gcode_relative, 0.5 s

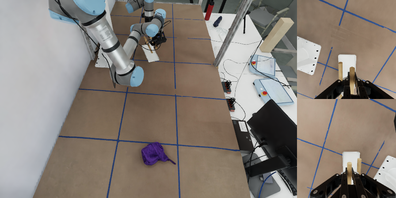R 409 -21 177, -7 16 -98, -93 -36 0, 16. L 347 138 175, 6 -16 -99, 93 36 -1, 17. Camera 415 -1135 1004, -3 57 -82, 100 7 1

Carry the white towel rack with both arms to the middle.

T1 G91 G1 X2.8 Y-18.9 Z-2.1 A0.1 B0.1 C-6.1 S0.0
T2 G91 G1 X20.1 Y-15.0 Z-2.7 A-0.1 B-0.3 C-6.2 S0.0
